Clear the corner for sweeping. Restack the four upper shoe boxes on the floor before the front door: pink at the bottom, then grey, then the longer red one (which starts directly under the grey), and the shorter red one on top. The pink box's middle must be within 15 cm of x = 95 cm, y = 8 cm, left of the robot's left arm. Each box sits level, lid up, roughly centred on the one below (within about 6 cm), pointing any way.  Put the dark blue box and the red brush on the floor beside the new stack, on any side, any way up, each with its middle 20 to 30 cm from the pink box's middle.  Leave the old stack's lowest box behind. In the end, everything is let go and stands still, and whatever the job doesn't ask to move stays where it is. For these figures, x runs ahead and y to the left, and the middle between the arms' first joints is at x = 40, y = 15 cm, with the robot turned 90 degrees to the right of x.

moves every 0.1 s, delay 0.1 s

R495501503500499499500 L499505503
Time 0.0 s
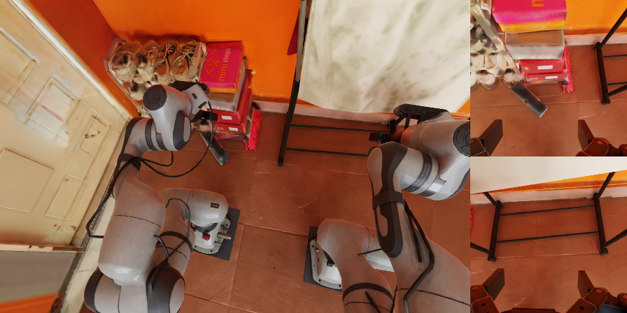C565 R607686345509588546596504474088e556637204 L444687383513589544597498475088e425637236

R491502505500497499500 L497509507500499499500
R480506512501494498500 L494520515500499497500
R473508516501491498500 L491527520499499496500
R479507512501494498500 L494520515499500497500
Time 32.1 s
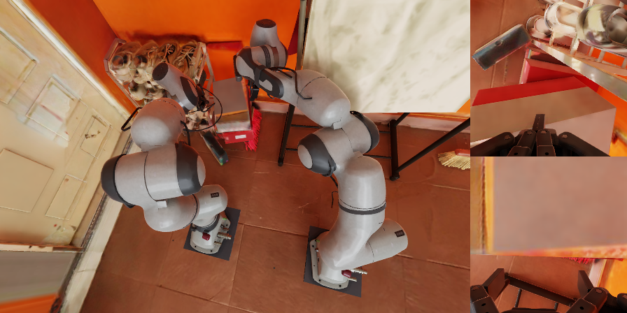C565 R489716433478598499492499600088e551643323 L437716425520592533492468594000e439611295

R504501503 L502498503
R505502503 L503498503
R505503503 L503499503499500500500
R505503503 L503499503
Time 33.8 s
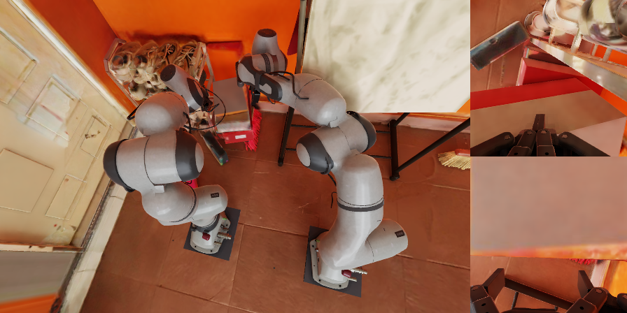C565 R490728434478598498492500600088e550646326 L440725430519593532492469595000e438611304

R491505500 L508504504
R490501500 L509502502
R490499499 L511500501500501500500
R488499498501500501500 L514500501
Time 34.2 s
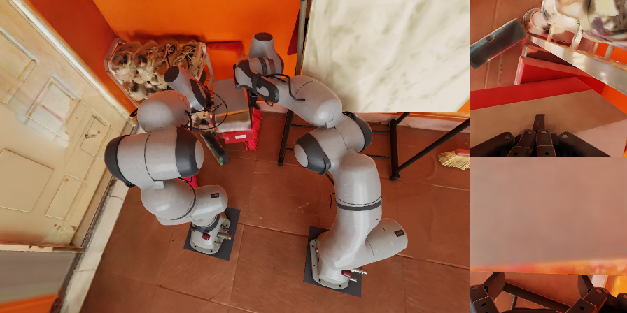C565 R487730434479598498492500600088e549647326 L442727431519593532492469595000e437611306

R487499498 L516500501
R485498497 L517499501500501498500
R485495497 L517496500
R484491497 L517492500
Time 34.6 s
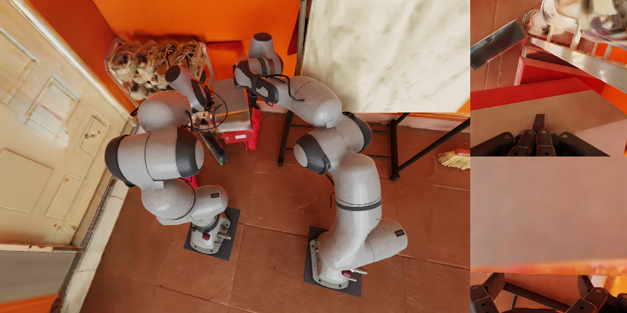C565 R487730434480598499492499600088e549647326 L442727431518593532493469595000e438611306

R484485497500499503500 L517486500
R484481497500500503500 L517482500
R484484496500500503500 L516485500
R483488496500500503500 L516490500
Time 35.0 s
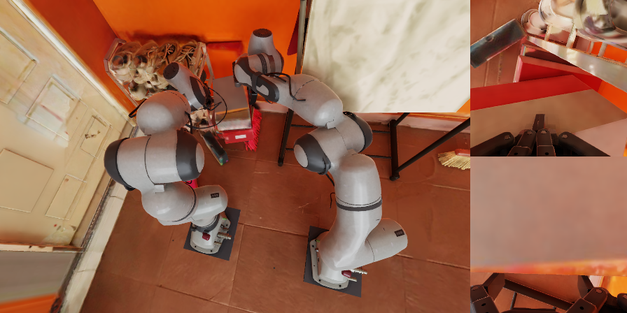C565 R487726435480598499492499600088e549647326 L442722431519593533493468595000e438611304

R483494496500500503500 L516495499
R483495496500500503500 L515496500
R483497496500500503500 L515497500
R483496496500500503500 L516497500
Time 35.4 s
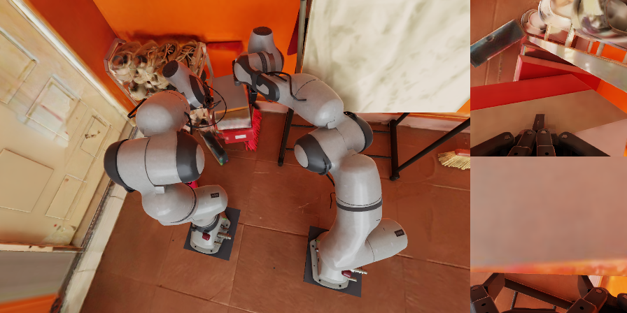C565 R487724434480598499492499600088e549646325 L442721431519593532493468595000e438611303

R483496496500500503500 L516497500
R483496496500500503500 L516497500
R483496496500500503500 L516497500
R483496496500500503500 L516497500
R482496491500500503500 L515497495
R480496487500500503500 L513497490
R475496475500500503500 L508497479
R472496467500500504500 L505497471
R469497462500500504500 L502498466
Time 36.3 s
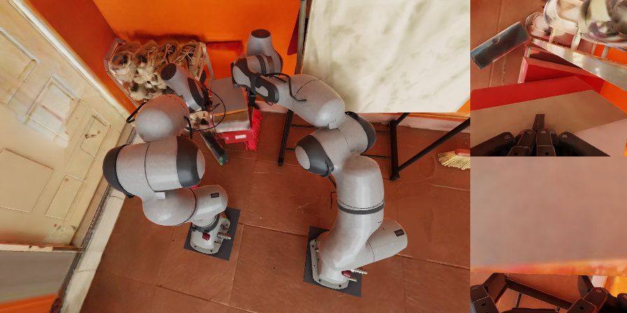C565 R485724429480598499492500600088e549642322 L440721426518593532493469595000e439611298

R469497463501500503500 L501497466500501497500
R469497467 L502498470500502497500
R468497468501500503500 L500497471500502497500
R467496468500499503500 L499497471
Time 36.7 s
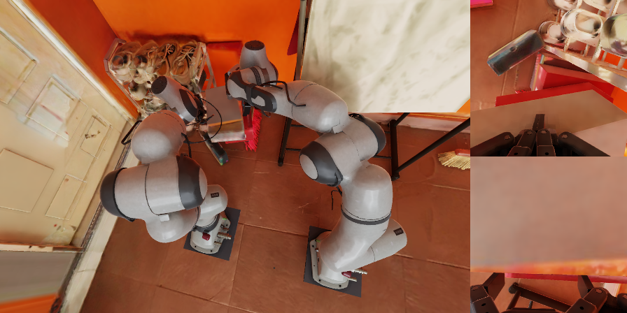C565 R479724416480598499491499600088e549633314 L434721413519593532493469595000e441611286

R466496468500499503500 L497497472
R464496469500500503500 L495498473499501498500
R462497470501500503500 L494498474
R462497471501500503500 L493498474
